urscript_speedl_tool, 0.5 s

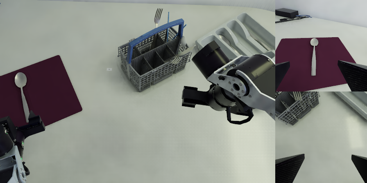R 197 590 267, 5 97 25, 99 -1 -16, 88. L -353 707 271, -30 51 81, 94 -1 35, 87. Camera 833, 1 89 46, 100 -2 0

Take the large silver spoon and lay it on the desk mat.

halt
